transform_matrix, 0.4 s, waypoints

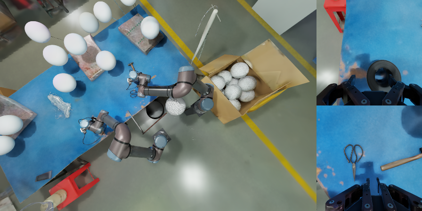R 644 105 138, 8 -2 -100, 86 -51 8, 20. L 548 801 118, 2 28 -96, 100 -9 0, 88. Camera 134 157 1486, 12 -5 -99, -61 -79 -4
right matrix: 0.510 0.857 0.075 0.644 0.860 -0.510 -0.024 0.105 0.018 0.077 -0.997 0.138; gripper: 0.020
left matrix: 0.085 0.996 0.023 0.548 0.957 -0.088 0.276 0.801 0.277 -0.002 -0.961 0.118; gripper: 0.088

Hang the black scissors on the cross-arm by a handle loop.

right matrix: 0.464 0.886 -0.003 0.586 0.886 -0.464 -0.005 0.171 -0.005 0.000 -1.000 0.058; gripper: 0.021
left matrix: 0.084 0.996 0.023 0.548 0.957 -0.087 0.275 0.801 0.276 -0.001 -0.961 0.118; gripper: 0.087
